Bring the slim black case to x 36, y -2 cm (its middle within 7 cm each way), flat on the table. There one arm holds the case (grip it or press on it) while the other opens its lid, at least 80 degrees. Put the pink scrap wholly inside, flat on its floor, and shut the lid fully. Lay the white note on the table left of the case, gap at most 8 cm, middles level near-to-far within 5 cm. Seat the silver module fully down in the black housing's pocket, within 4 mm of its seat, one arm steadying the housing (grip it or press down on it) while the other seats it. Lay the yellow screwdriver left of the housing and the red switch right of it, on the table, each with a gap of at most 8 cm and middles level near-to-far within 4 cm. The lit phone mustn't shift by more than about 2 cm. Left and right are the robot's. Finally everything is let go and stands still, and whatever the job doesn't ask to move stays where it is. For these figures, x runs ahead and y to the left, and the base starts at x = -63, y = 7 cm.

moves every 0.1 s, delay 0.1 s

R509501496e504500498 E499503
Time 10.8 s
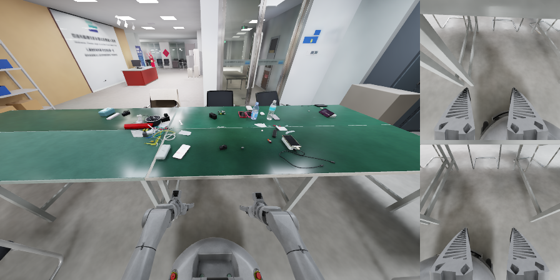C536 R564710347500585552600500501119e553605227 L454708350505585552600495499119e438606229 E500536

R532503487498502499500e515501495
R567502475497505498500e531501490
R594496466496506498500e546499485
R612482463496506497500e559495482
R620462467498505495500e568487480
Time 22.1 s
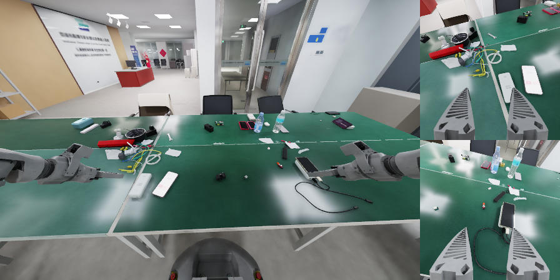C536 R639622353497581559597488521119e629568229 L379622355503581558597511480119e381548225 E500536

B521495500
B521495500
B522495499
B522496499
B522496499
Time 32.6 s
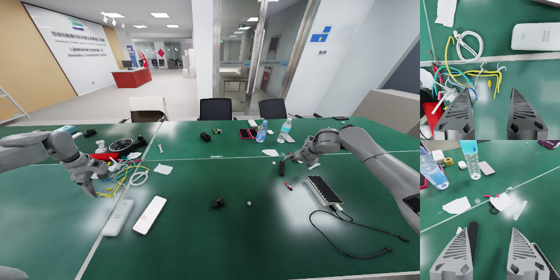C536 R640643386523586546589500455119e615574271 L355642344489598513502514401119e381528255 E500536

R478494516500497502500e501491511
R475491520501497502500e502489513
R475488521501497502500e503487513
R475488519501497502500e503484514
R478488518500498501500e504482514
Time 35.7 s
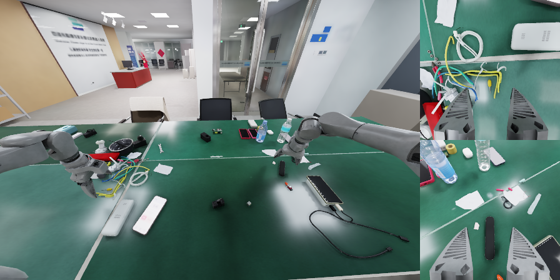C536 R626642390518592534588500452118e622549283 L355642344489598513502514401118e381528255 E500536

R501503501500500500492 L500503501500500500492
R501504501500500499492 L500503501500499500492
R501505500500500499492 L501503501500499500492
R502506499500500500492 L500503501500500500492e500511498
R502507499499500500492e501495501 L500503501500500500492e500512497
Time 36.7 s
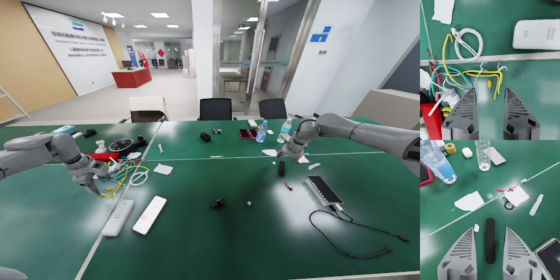C536 R626644392518592535588501452085e622549284 L354645345489598513503514401083e381533255 E500536

R503511499499500499492 L500503501500500500492
R504515499499500499492 L501503501500500500492
R503516499499500500492 L500507501500500500492
R504516499499500500492e496499505 L499510502500499500492
R504516499499500499492e496499506 L500511503501499499492
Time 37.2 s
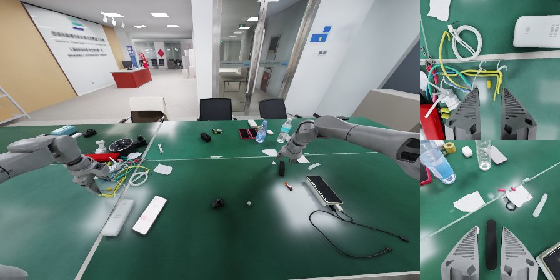C536 R627647394518592535588502452069e620550286 L354647345488598513503513401067e381535255 E500536

R502508507500500499492 L501511504501500499492
R501509504500500500492 L500511502500500500492
R502510500499500500492 L501509504501500500492
R503510498499500499492 L501507504501500500492
R502510497499500499492 L500507502500500499492
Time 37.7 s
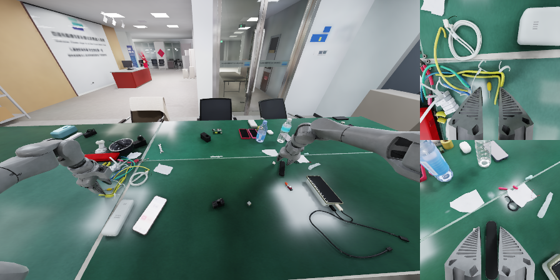C536 R628652396517592535588501452052e618550288 L353652346488598513503514401049e381538257 E500536

R502508497 L501505502500500499492
R503507497 L501503502501500500492
R503506497 L501503501500500500492
R502506496 L500502500500500500493
R502505496 L501502502
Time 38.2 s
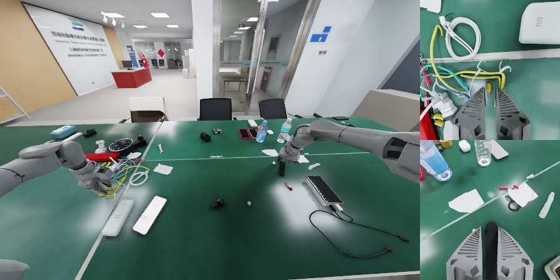C536 R628654396518592535588501452044e617551289 L353655346488598513503513401029e382540258 E500536

R502505496 L501502501
R502505496 L500503501
R502505496 L500503501
R501503497500500499495 L501502502500500500495
R501501499500500500495 L501501502500500500495
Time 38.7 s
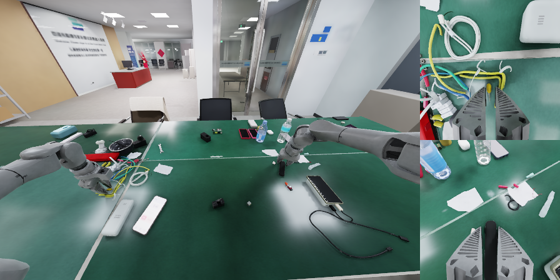C536 R628655395518592534588501452042e617551289 L353656346488598513503513401025e382541258 E500536

R501501498499500500492 L501500501501500500492
R500500499500500500492 L501500500500500500492
R499499501500500500492 L501500500500500499493
R500499500500500500492 L500500501500500500495
R500499500500500500495 L501500500500500500495
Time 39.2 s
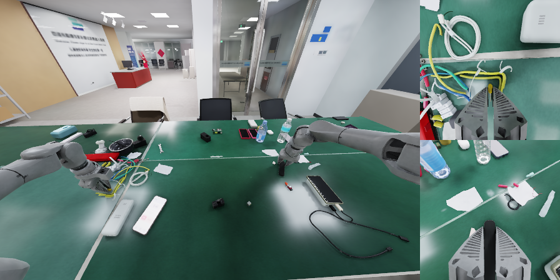C536 R628655395518592534588500452031e617551289 L353656346488598513503513401013e382541258 E500536

R500499500500500500495 L501500500501500500495
R500497500500500500506 L500498500500500500506
R500496500 L500497499
R499492500 L500492501
R499488500 L500488500
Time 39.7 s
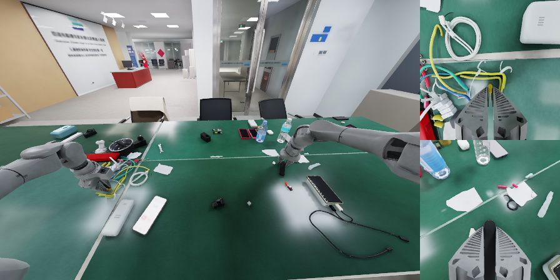C536 R629654395519592534588500452031e617551289 L353655346489598513503513401013e382541258 E500536

R498485501 L499484500
R498483503 L499485499
R498486504 L499490500
R498486503 L499489500
R497484502 L500486500
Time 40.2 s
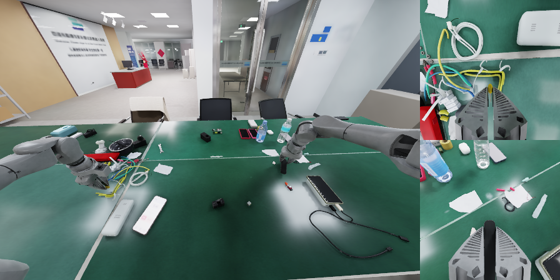C536 R629649394519592533588499452031e619548288 L353649346488599513503513401013e381537257 E500536

R497486503 L500489500
R498487503e503490500 L499491499
R498487503e504489500 L500489499
R498488506 L500492500
R498493504 L499498499
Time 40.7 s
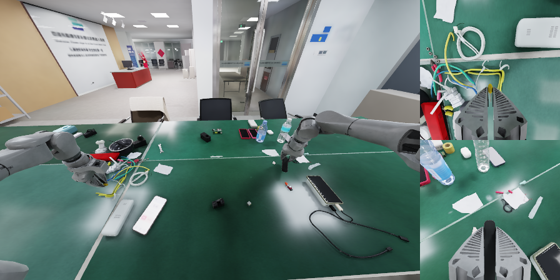C536 R629644394519593533588499452031e620545288 L353644346489598513503513401013e381535256 E500536

L500499500
hold
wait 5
L505500502500501500500e500499500
L519500508500506499500e500498502
L538498515501512498500e501497506
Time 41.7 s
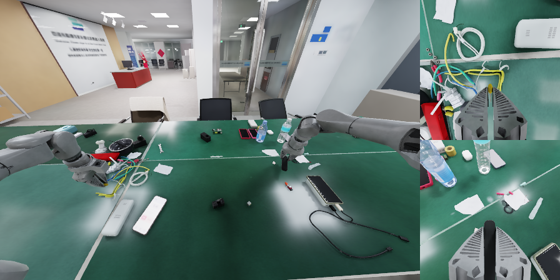C536 R628642395518592534588500452031e620545288 L354644346488599513502513401013e381534256 E500536

L557494522502517497500e501496508
L571494521501522497500e502495512
L581490519501525497500e502493514
L587486515501527496500e502491514
L589484506501528495500e502490514
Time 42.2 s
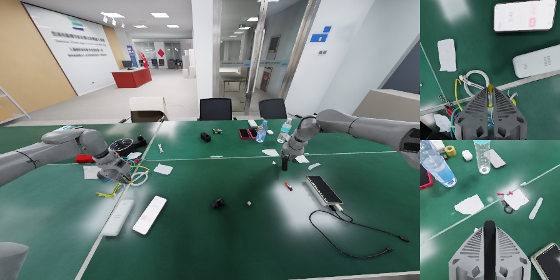C536 R628642395518592534588500452031e620545288 L383645352497599513472512405013e382533261 E500536

L587482498501528495500e502489512
L581483488500526496500e502488511
L574482482500524496500e501488509
L562481480500522496500e501489507
L549485478500518496500e501490505
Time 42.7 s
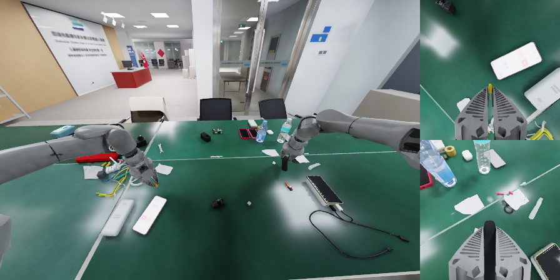C536 R628642395518592534588500452031e620545288 L429641343511599506430512430013e383528267 E500536

L536488482500514497500e500492502
L521491490501508498500e500495501
L509495497501503499500e500497500
L502498499
hold
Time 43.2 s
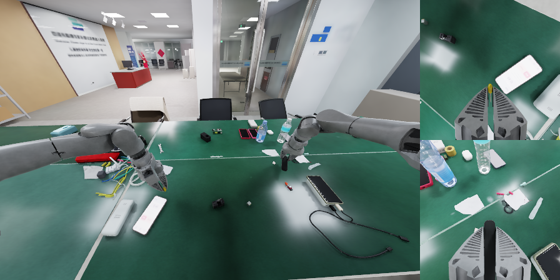C536 R628642395518592534588500452031e620545288 L441637336515599504420515442013e383525269 E500536

hold
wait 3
L509502499500503500500e502503505
L531507497501511500500e506507516
L556511494503520500500e512511530
L577509492506527500500e519511540
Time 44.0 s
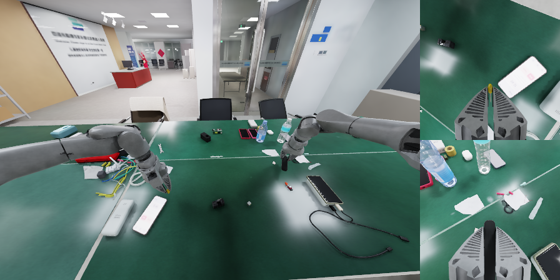C536 R628642395518592534588500452031e620545288 L446640335515599502416514447013e384527271 E500536

L585506487509532501500e526508546
L582501484510534501500e531502547
L569498483510532501500e532497542
L551497485509526501500e528494533
L531496490506517501500e519494520
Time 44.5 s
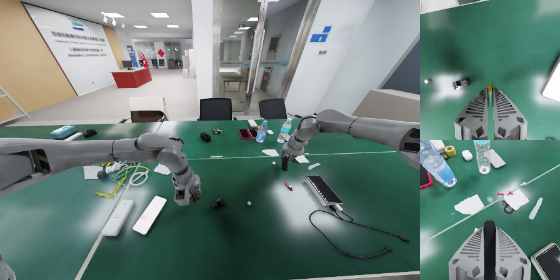C536 R628642395518592534588500452031e620545288 L484646324515599506401515503013e397530293 E500536

L513496498503507501500e509496509
L503498501
hold
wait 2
R481501506501497500500e497500504
R429501519501489501500e488499515
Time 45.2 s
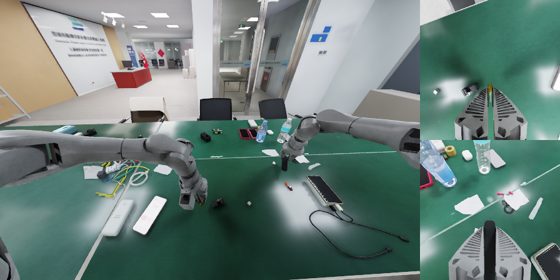C536 R627643395518592534588500453031e620545289 L490645323515599508402513514013e401529298 E500536

R365499526502479502500e475496530
R399496519502484502500e482496521
R379493507502480502500e476494525
R335496486502472501500e464489534
R376494486501480502500e473491524
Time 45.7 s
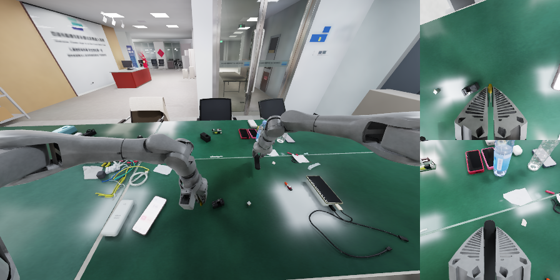C536 R572644400505592539598502482031e610543299 L490645323515599509402513514013e401529298 E500536

R390492472501481500500e470488523
R382499449500477497500e463484525
R388500438499476498500e463483523
R435498459500485498500e476487514
R474498483501493499500e490494505
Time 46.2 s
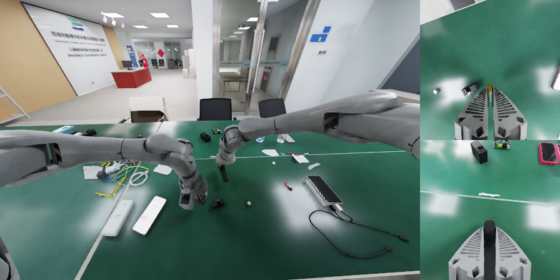C536 R517644378492593537598501518031e594537311 L490645323515599509402513514013e401529298 E500536

R493498497
hold
R500499502
R500499502
hold
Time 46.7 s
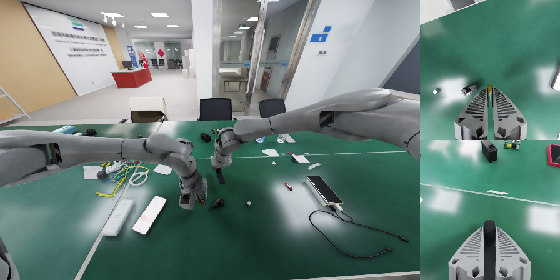C536 R513644375491592537598500522031e592536312 L490645323515599509402513514013e401529298 E500536

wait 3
R501505501 L501503501
R501510501 L502506501
R501514500 L504510500
R500515499e495494503 L504512500501500499500
R500515499e494492504 L504511500e506495506
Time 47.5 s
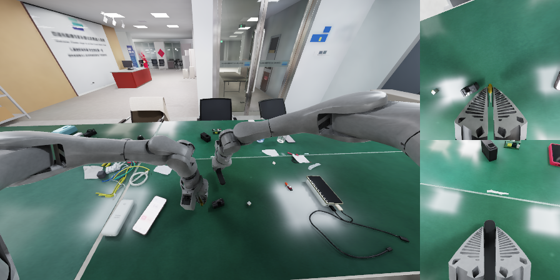C536 R513646377491592538597500522031e592537312 L490647324514599509402513514013e402530299 E500536

R497507503 L503509498e507492507
R498507501 L504504508
R499509499 L501509504
R499508499e495495502 L500510500
R499506499e495492503 L500509499
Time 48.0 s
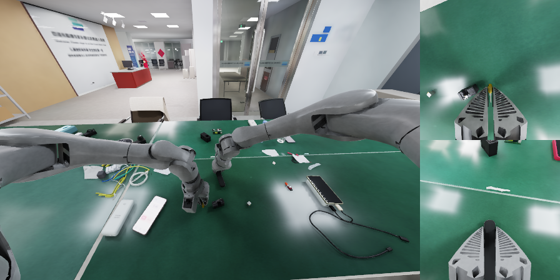C536 R513653376491592538597500522031e589536313 L492652324515598510402514515013e405529301 E500536

R497500502 L501507499e505497504
R498500501 L501506499e505495504
L501501504
L500501502
R500501498500501501514e498494501 L500501501500500500514
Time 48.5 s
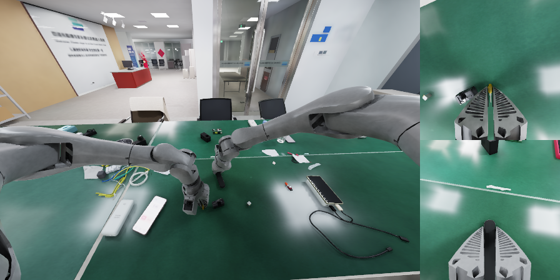C536 R513654377491592538597500523031e588534314 L492655323515598510402514515013e406529302 E500536

R500501498500501501512e498494501 L500501501500500500512
R497497501500500500507 L500501500500500500506
R498499499
hold
hold
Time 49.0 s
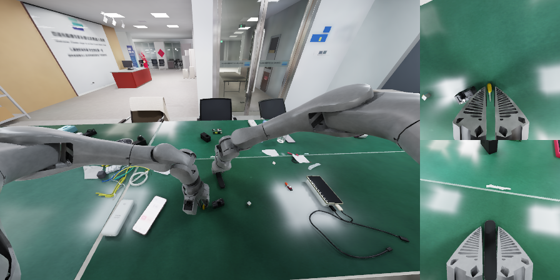C536 R513654376491592538598500522042e587533314 L492655324515598510402514515023e406529302 E500536

R500501500495500499500 L500498500
R501502501491500498500 L500495500
R499499504491500498500 L500491500
R497499503491499498500 L500489499e500487501
R497501502491499498500 L500489500e501486501
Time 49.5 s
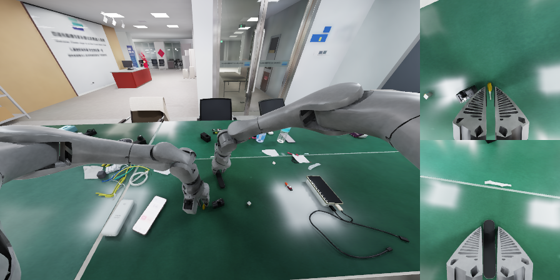C536 R514655377494596527598500521042e582533316 L491654323515598510402513514023e406528302 E500536

R497501500493500499500 L502488503
R497501499494500499500 L502490501500500499510
R497502499494500499500 L500492500500499500510
R497502500494500499500 L500492500500500500505
R497501499495499500500 L500493500e502489501
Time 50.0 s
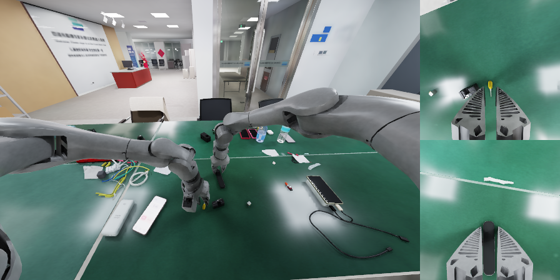C536 R514655377497599516598500521042e572536317 L491650324515598510402514514032e406524303 E500536

R496501498 L500493500500500500515e502488501
R497502498 L502491502501500500515
R497502499 L502493500500500500507
R498501499e499508498 L500495499
Re500508498 L500496500
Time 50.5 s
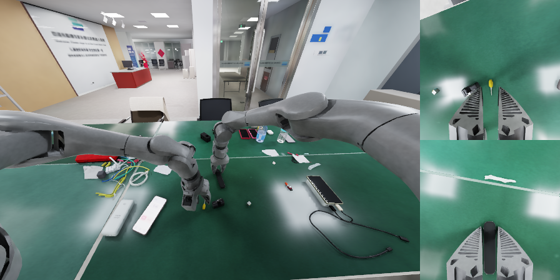C536 R513656377497599512598500522042e568538317 L492647324515598510402514514046e406521303 E500536

R503504498 L500496500500500500514
R502503498 L500495499500500500514e502491501
R502502499 L500495499500500500507e502489501
L502494502
L501495500
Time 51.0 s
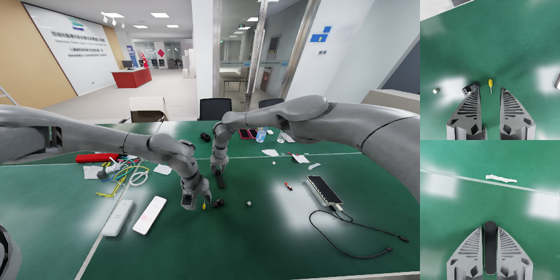C536 R513656377497599511598501522042e568540316 L491646324515598510402513514059e407518303 E500536

R500501500 L501496499
L500497499
L500497499500500500511
L500496499500500500511
R500501500 L500496499499500500506e502491501
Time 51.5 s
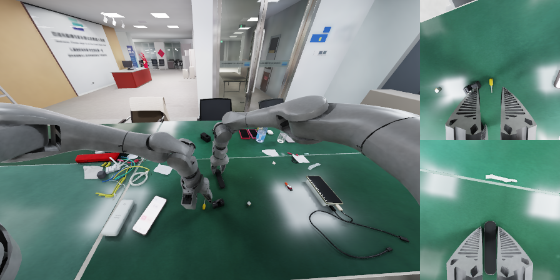C536 R513656377497599512597501522042e568540316 L492644324515598510402514514067e407517303 E500536

R500502500 L500496500e503490501
R500502500 L501495503
R500502500 L501496501
hold
hold
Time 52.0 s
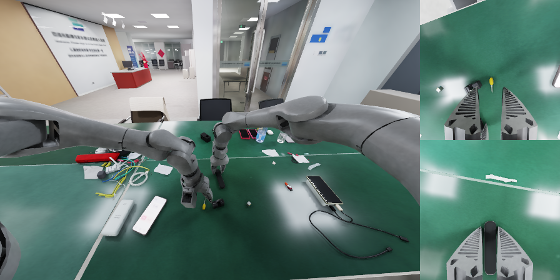C536 R513656377497599512598501522042e568540316 L492643324515598510402514514070e407515303 E500536

hold
hold
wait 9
L504501500500499498500e497503499
L517502500499497492500e493510496
L532502502496494485500e488519492
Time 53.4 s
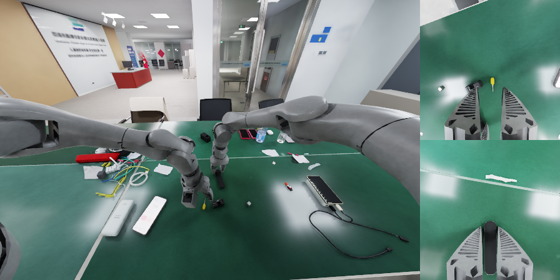C536 R513656377497599512598501522042e568540316 L494642324518598510402517513070e406516303 E500536

L539501506495491480500e484526488
L539500509494488476500e480530483
L533497517494486474500e478532478
L522495525496485475500e478531475
L508495529497484477500e479528472
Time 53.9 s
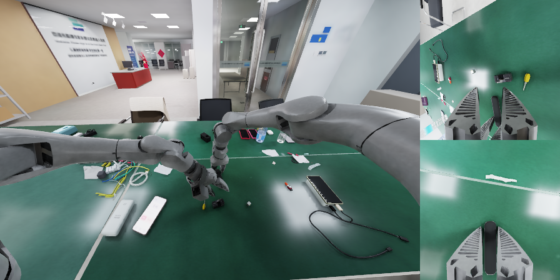C536 R513656377497599512598501522042e568540316 L515637333555583512417556494070e398527295 E500536

L494495530498484479500e480523471
L483498529499485482500e482518472
L477500525500488487500e486513475
L477503517500491491500e490509481
L484505507500495495500e494505488
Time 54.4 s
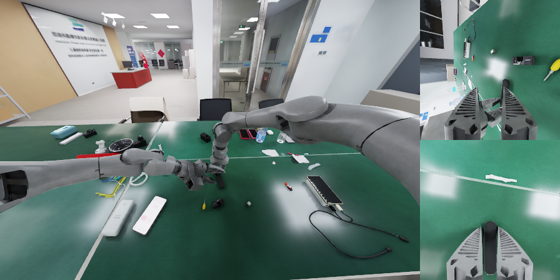C536 R513656377497599512598501522042e568540316 L513631350575560529445580477070e390536283 E500536

L492505501e497502495
L497504498
L498503498
L498503498
L499503498
L499503498
L499502499
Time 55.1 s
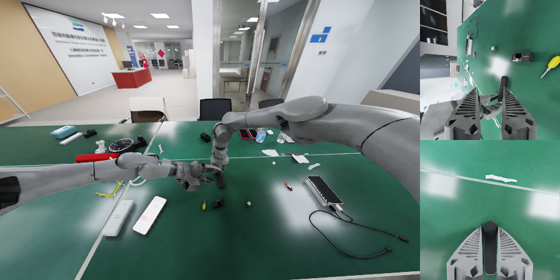C536 R513656377497599512598501522042e567540316 L510631351576557531448582476070e389538280 E500536

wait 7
R500499501501500495500 L502505502
R500496501502500491500 L503510503
R498495500502500491500 L506512503
R498495501502500491500 L506513504
R499497501501500493500 L505509504
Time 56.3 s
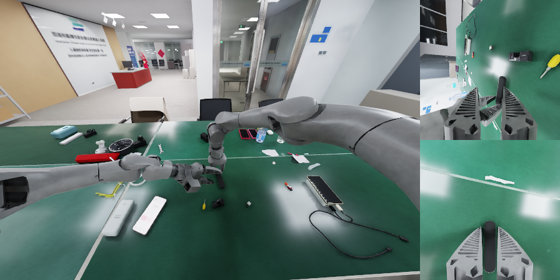C536 R513655378508599514597489522042e562541316 L511636352576558531448582476070e390540282 E500536

R498500499 L505510504
R500502499 L506512505
R501502499 L505510504
L505509504
L505510505
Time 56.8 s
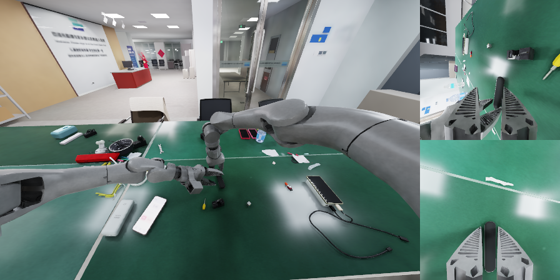C536 R513654378512598515596485522042e557542316 L513641354576558531448582476070e393543285 E500536

L505510504
L505509504
L504508504
Re502496502 L504507504
Re502496502 L504506503
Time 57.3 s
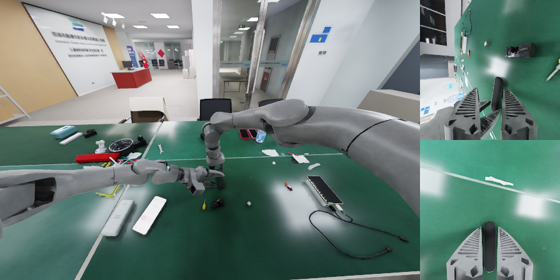C536 R513655377512598514596485522042e557542316 L515645355576558531448582476070e395546287 E500536

R497497504 L505504503
R498499502 L506503503
R498499500 L504501503
R498500500500500501496 L503501502
L503500502
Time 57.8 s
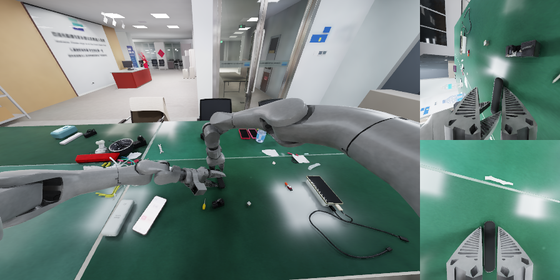C536 R513654378512598515596485522041e557541316 L517647356576557531448582476070e397547288 E500536

L504500502
L504500502
R501501500500500500495 L503500502
R501501500500500500495 L501500502
R501500500500500500492 L500500502
